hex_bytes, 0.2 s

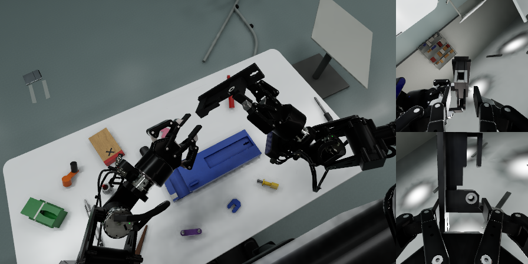R 96 484 351, -81 -43 39, -27 -31 -91, 63. L -15 553 299, 59 -5 80, -64 -63 43, 37. Camera 847, 0 89 45, 100 0 0

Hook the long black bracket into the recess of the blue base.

800800800800800800BD7800800800800800800957
